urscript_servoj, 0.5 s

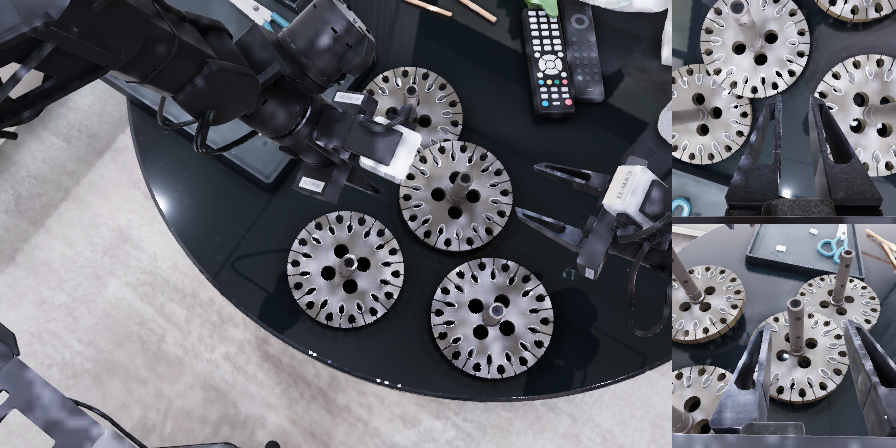R joints 14 154 -120 14 70 -67, 479 -34 158, -7 96 -25, 97 13 20, 45. L joints -22 122 -67 -3 -23 55, 401 106 156, 29 -53 -80, -96 -18 -23, 17. Camera 142 -25 777, 29 21 -93, 58 -82 0
servoj([0.2398, 2.6834, -2.0958, 0.2450, 1.2259, -1.1695]) # right
rq_move(142) # right
servoj([-0.3782, 2.1324, -1.1632, -0.0605, -0.4079, 0.9667]) # left
rq_move(212) # left

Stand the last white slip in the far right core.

halt
